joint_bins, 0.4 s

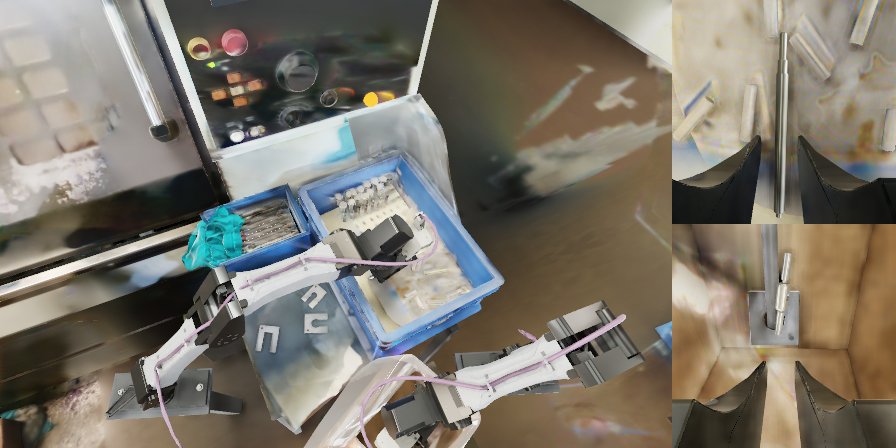R joints 107 87 40 -32 -6 -23, -72 -184 96, -16 13 -98, 76 65 -4, 20. L joints -66 138 127 -40 -1 0, 239 -143 193, 26 -56 -78, -91 -40 -1, 26. Camera -96 4 1068, 46 -2 -89, -6 -100 0

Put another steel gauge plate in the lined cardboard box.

126 114 152 92 130 134 60 129 91 106 122 124 123 100
